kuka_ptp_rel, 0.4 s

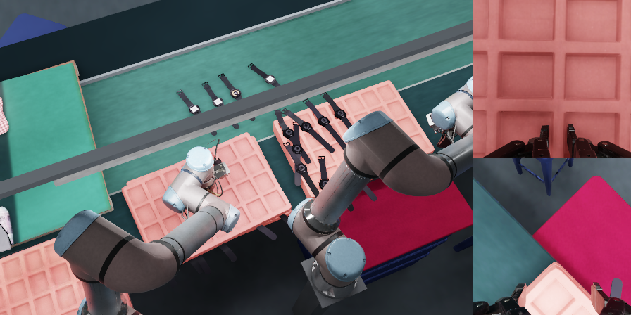R joints 14 -71 98 -117 -90 -120, 270 -841 142, 1 0 -100, -71 71 -1, 76. L joints 36 -76 120 -135 -90 -148, 401 -9 55, 1 0 -100, -100 -9 -1, 24. Camera -228 129 1622, 42 -17 -89, -38 -93 0

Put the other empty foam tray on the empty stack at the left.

R: GRIP(76.5)
L: PTP_REL {A1 -0.01, A2 -0.68, A3 -0.51, A4 1.34, A5 0.05, A6 0.00}
L: GRIP(0.3)
